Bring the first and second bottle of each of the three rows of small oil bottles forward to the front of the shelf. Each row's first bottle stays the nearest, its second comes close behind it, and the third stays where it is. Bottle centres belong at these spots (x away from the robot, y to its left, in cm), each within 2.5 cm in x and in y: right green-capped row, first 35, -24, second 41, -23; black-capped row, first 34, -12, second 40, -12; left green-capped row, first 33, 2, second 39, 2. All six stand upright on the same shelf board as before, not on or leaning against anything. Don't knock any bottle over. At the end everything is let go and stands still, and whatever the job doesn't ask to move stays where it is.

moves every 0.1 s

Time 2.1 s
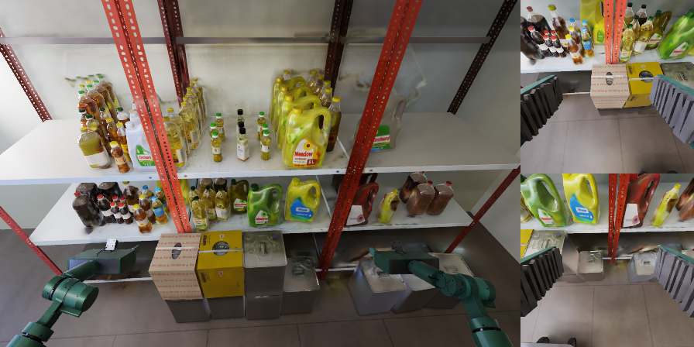C539 R613695380499566575600499502080e618647253 L384691380501563577600499500080e380646251 E500537

R494496501501500500475 L506497501500501500474
R490494501501501500474 L512493502501502500474
R475485503502502500483 L524485503502504500483
R462478504503502500494 L536478504502505500494
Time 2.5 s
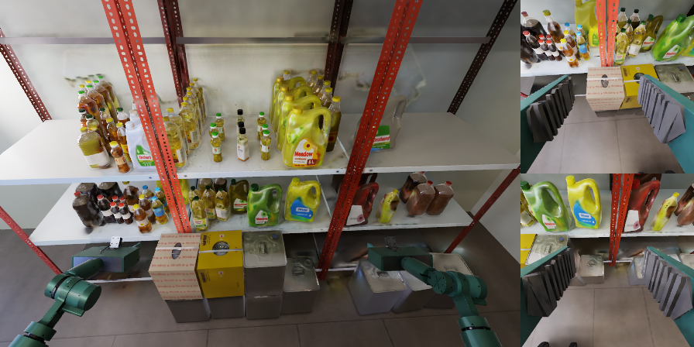C539 R605689381501564577600498501057e609647253 L391687381504562579600498496057e382647252 E500537

R452473506504502500500 L545473506503506500500
R447470507504503500500 L551469507504507500500
R446468507505504501500 L553468507505508499500
R446468507505503501500 L553468506505509499500
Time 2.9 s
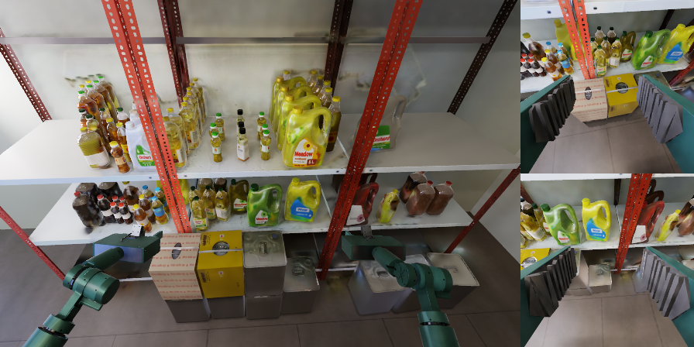C539 R582675384504558581600498496056e583644254 L412673384514556582599497485055e390647255 E500537

R445469507505503500500e451484502 L553467506505510500500
R445468508506504500500e456482501 L553467507505510500500
R445467508506503500500 L553468507505509499500
R444468507506503500500 L553467507506509499500
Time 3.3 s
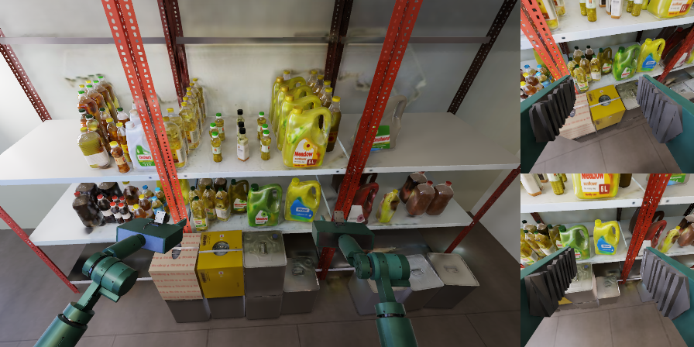C539 R561661387508551586600499491056e564637254 L432661387525550583596498473055e395646260 E500537

R444468507505503500500 L553467506505508499500
R445467508505502499500e498495526 L552467506504508500500
R452470508505502499500e499494528 L547471506504507500500e510493524
R458473507504501498500 L541475505503505500500e506493523
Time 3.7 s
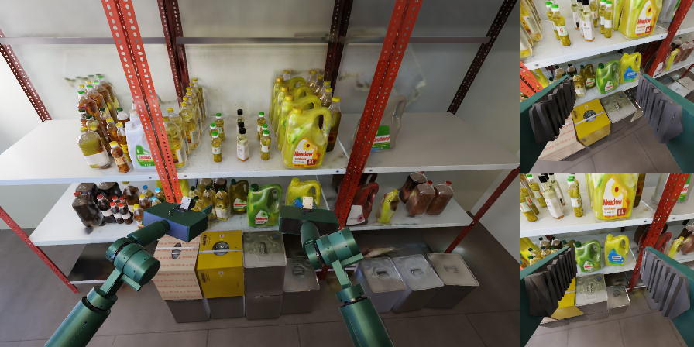C539 R535645391512544589599500487056e559632264 L457646390536543582592498460055e403643270 E500537

R470483505 L527483504502504501500
R482491503501500500500e503497518 L516489503502503500500
R493498501e507501512 L507496501
hold
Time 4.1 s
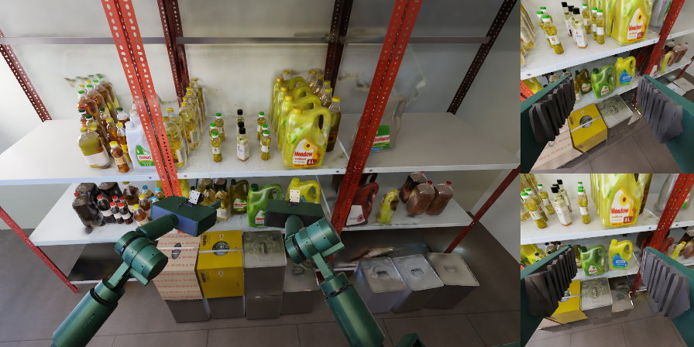C539 R528640392512542590599501487056e558630270 L463642391539542582591499458055e404642273 E500537

R501503500
R501503500
R501504499
R501503500
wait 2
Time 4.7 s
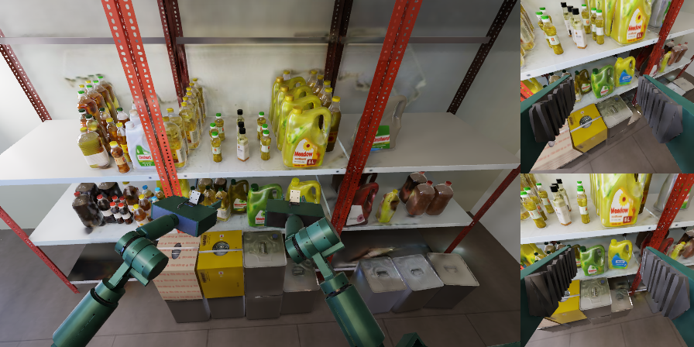C539 R528640392512542590599500487056e559630270 L463642391539542582591499457055e404642273 E500537

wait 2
B505500500
B510501500
B514501500
B517502500
B518502500
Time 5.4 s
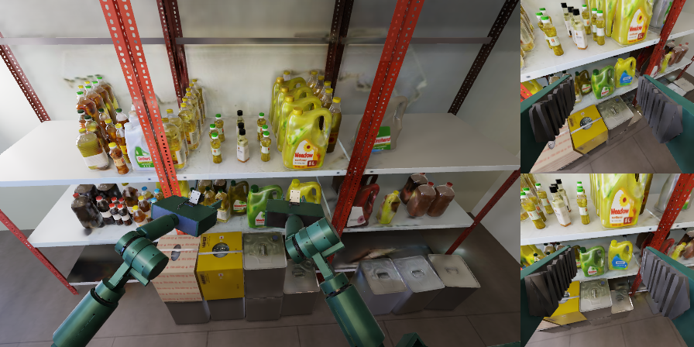C539 R528640392512542590599500487056e559630270 L463642391539542582590499457055e404642274 E500537

B519502501
B519503501
B519503501
B519503501
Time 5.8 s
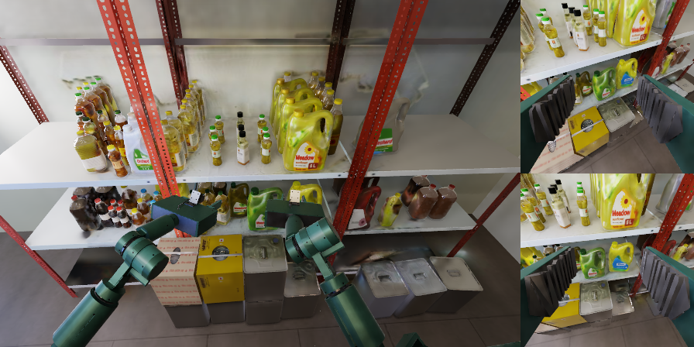C539 R528640392512542590599500487056e559630270 L463642391539542582590499457055e404642274 E500537

B519503500
B518503500
B518503501
B518503501
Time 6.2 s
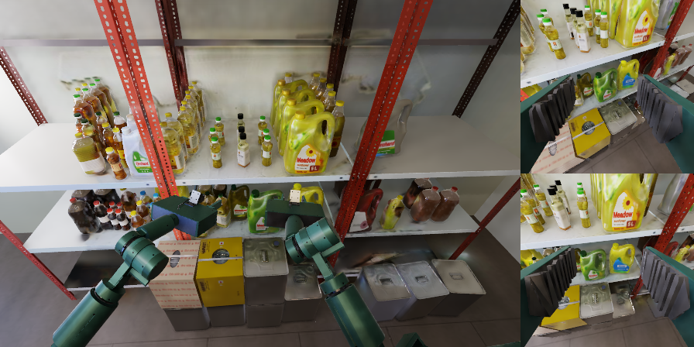C539 R528640392512542590599500487056e559630270 L463642391539542582590499457055e404642274 E500537

B519502501
B519502501
B519502501
B519503501
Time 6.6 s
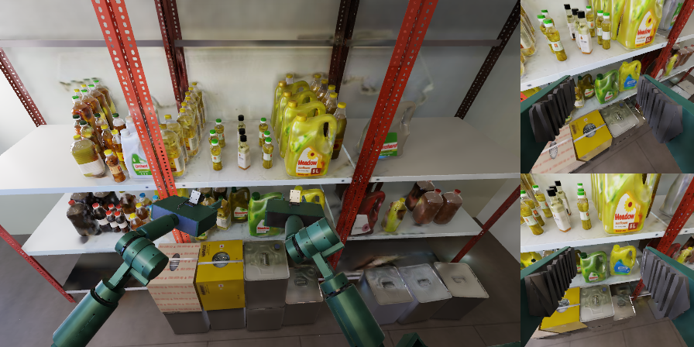C539 R528640392512542590599500487056e559630270 L463642391539542582590499457055e404642274 E500537

B519503501
B518503500
B518503500
B518503501
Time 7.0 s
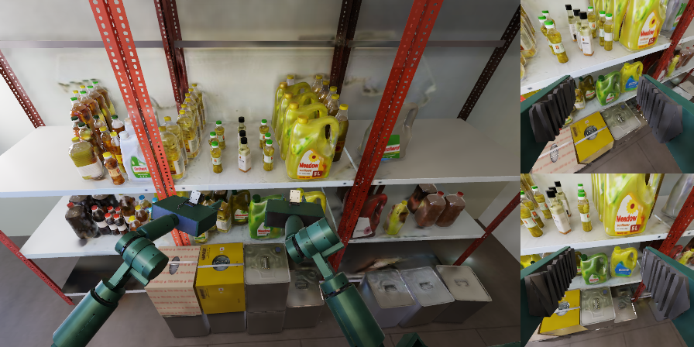C539 R528640392512542590599500487056e559630270 L463642391539542582590499457055e404642274 E500537

B519503501
B519503501
B519503501
B519503501
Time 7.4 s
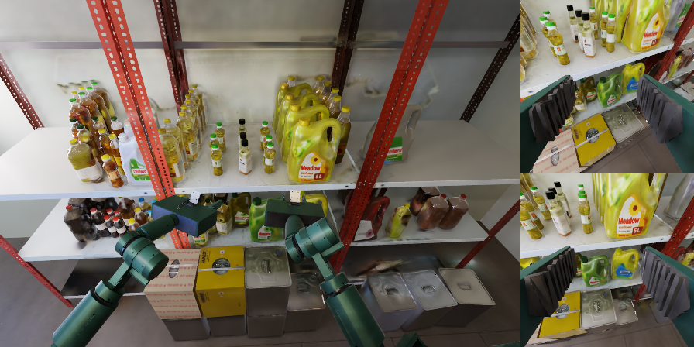C539 R528640392512542590599500487056e559630270 L463642391539542582590499457055e404642274 E500537

B519503501
B519502500
B518502500
B518502501
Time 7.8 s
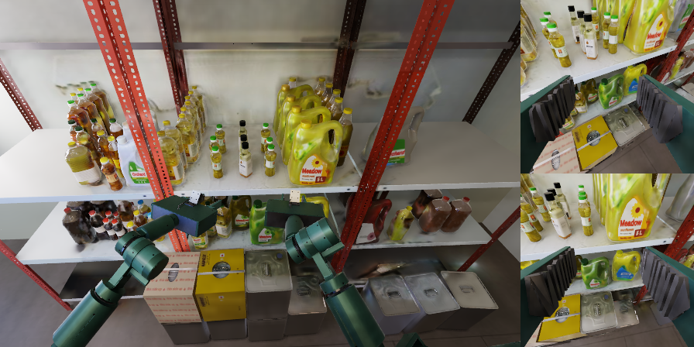C539 R528640392512542590599500487056e559630270 L463642391539542582590499457055e404642274 E500537

B518503501
B519503501
B519503501
B519503501
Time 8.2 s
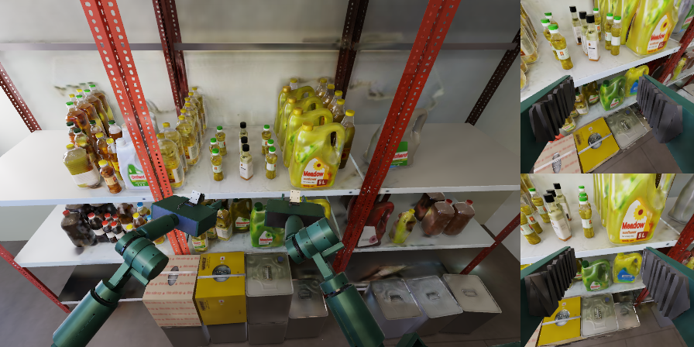C539 R528640392512542590599500487056e559630270 L463642391539542582590499457055e404642273 E500537

B519503501
B518503501
B518503501
B518503501
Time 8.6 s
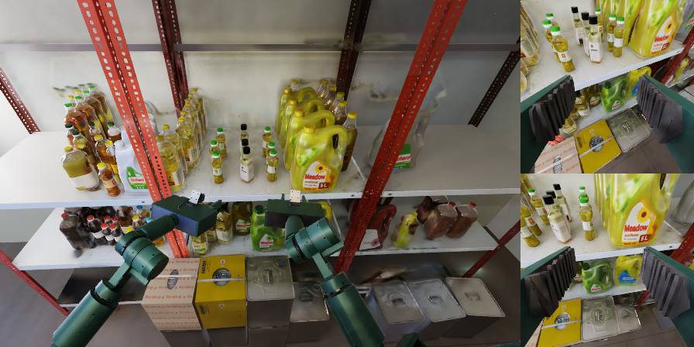C539 R528640392512542590599500487056e559630270 L463642391539542582590499457055e404642274 E500537

B519503501
B519503501
B519503500
B519503500
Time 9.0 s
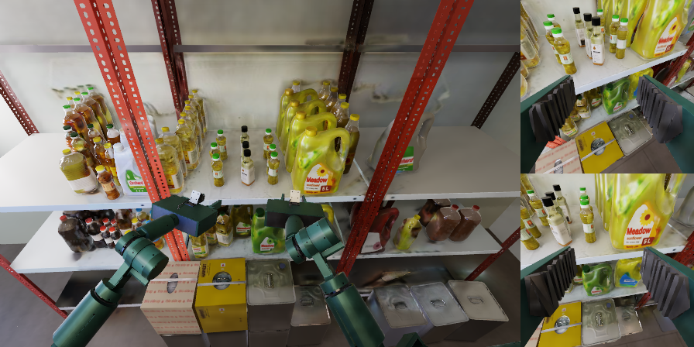C539 R528640392512542590599500487056e559630270 L463642391539542582590499457055e404642274 E500537

B519502501
B519502501
B519502501
B518503501
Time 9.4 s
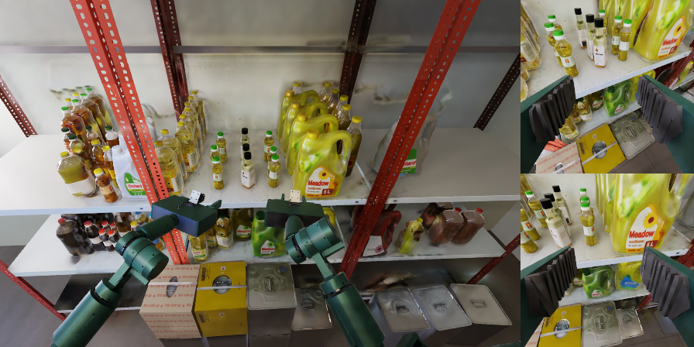C539 R528640392512542590599500487056e559630270 L463642391539542582590499457055e404642273 E500537

B518503501
B518503501
B519503500
B519503500
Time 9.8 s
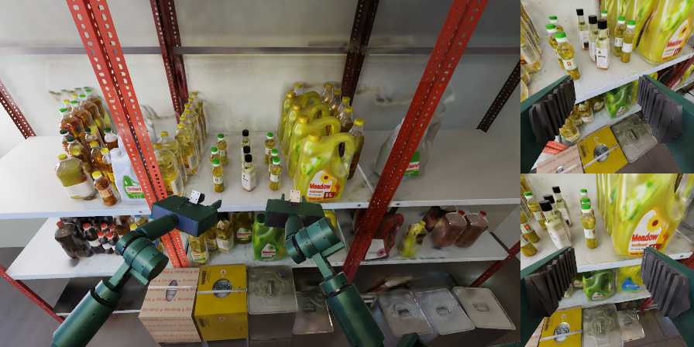C539 R528640392512542590599500487056e559630270 L463642391539542582590499457055e404642274 E500537

B519503501
B519503501
B519503501
B518503501
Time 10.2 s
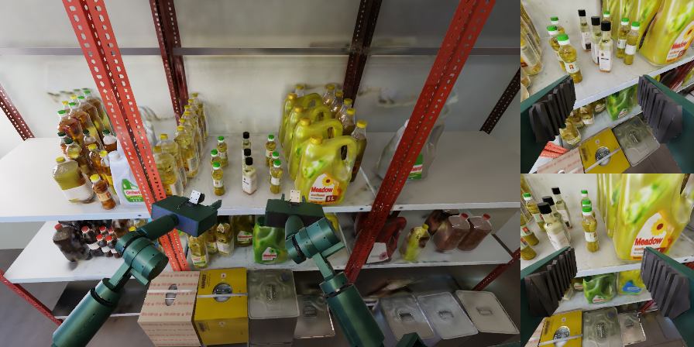C539 R528640392512542590599500487056e559630270 L463642391539542582590499457055e404642273 E500537

B518503501
B518503501
B519502500
B519502500
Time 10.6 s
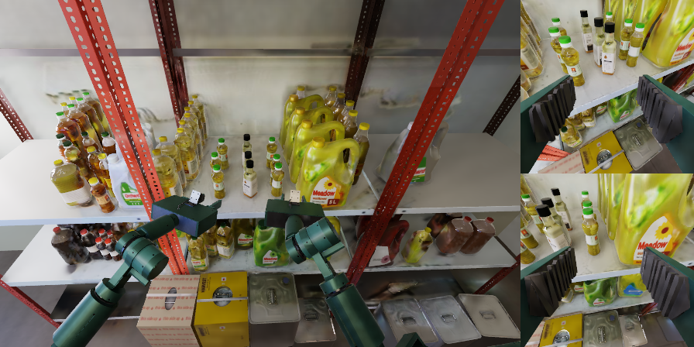C539 R528640392512542590599500487056e559630270 L463642391539542582590499457055e404642274 E500537

B519502501
B519503501
B519503501
B519503501
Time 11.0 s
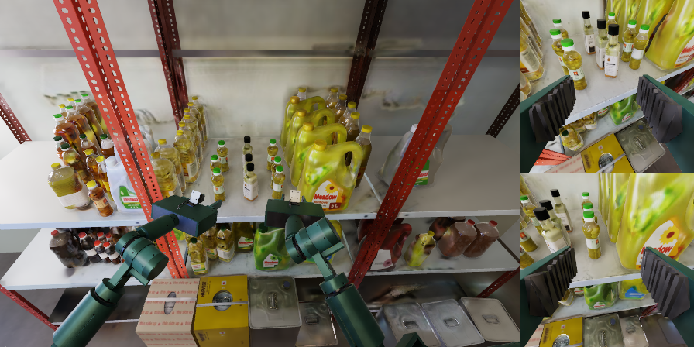C539 R528640392512542590599500487056e559630270 L463642391539542582590499457055e404642273 E500537

B519503501
B518503501
B518503501
B518503501
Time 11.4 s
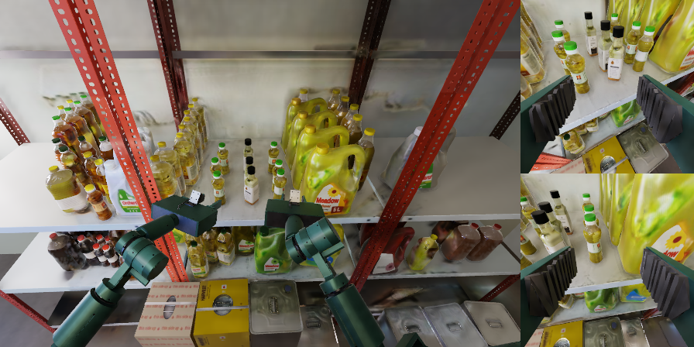C539 R528640392512542590599500487056e559630270 L463642391539542582590499457055e404642274 E500537

B519503500
B519503500
B519503501
B519502501
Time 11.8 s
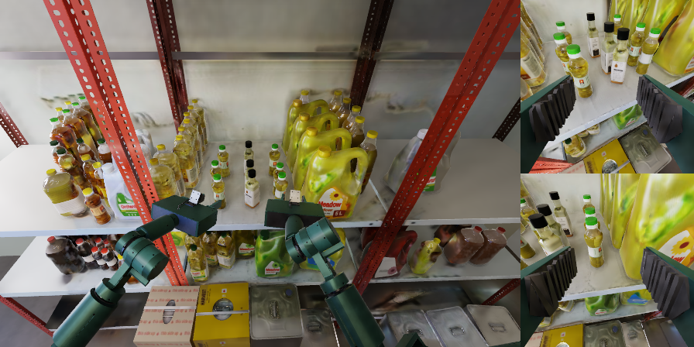C539 R528640392512542590599500487056e559630270 L463642391539542582590499457055e404642274 E500537

B518502501
B518502501
B518503500
B519503501
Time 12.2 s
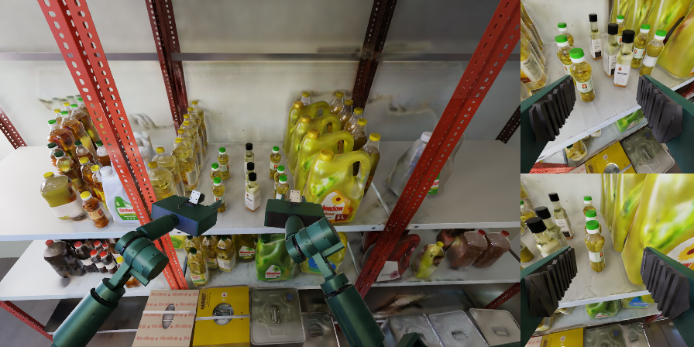C539 R528640392512542590599500487056e559630270 L463642391539542582590499457055e404642274 E500537

B519503501
B519503501
B519503501
B519503501
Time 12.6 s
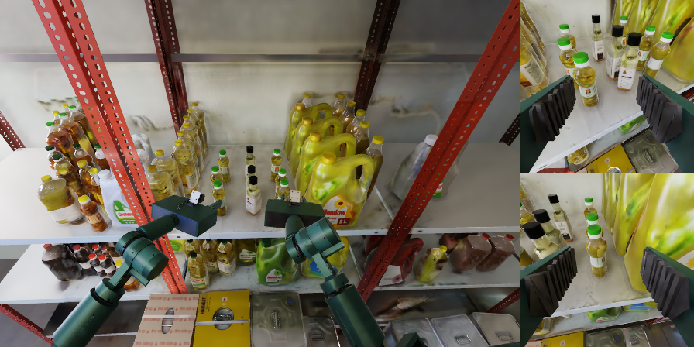C539 R528640392512542590599500487056e559630270 L463642391539542582590499457055e404642274 E500537

B519503501
B519503501
B518503500
B518503500
